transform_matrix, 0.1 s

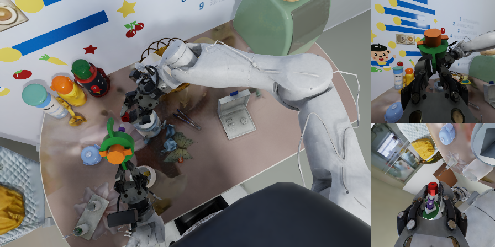R 483 29 241, -5 91 -42, -62 -35 -70, 25. L 344 94 289, 78 -27 56, -36 -93 5, 9. Camera 213 -20 914, 22 -14 -97, -54 -84 0
right matrix: 0.781 -0.623 -0.046 0.483 -0.228 -0.353 0.907 0.029 -0.582 -0.698 -0.418 0.241; gripper: 0.025
left matrix: -0.510 -0.360 0.781 0.344 0.243 -0.932 -0.271 0.094 0.825 0.052 0.563 0.289; gripper: 0.009

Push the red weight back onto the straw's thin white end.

right matrix: 0.761 -0.647 -0.041 0.483 -0.235 -0.334 0.913 0.037 -0.605 -0.685 -0.406 0.245; gripper: 0.000
left matrix: -0.537 -0.338 0.773 0.344 0.232 -0.940 -0.249 0.094 0.811 0.046 0.583 0.288; gripper: 0.000
